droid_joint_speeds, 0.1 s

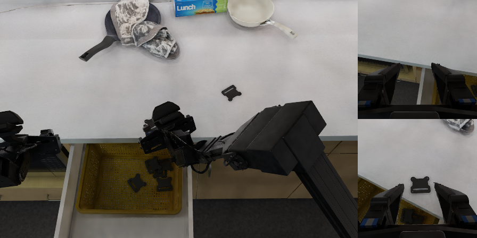R joints 49 51 12 32 -34 -17, 431 88 59, 75 38 -53, 46 -89 1, 60. L joints 19 25 57 11 -46 -3, 369 388 113, 78 12 -62, 16 -99 0, 59. Camera -15 15 845, 50 1 -87, -1 -100 -2

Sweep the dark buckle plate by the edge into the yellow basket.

[-0.02, 0.15, -0.48, 0.83, 0.34, -0.59, 0.25, 0.00, 0.00, 0.00, 0.00, 0.00, 0.00, 0.12]
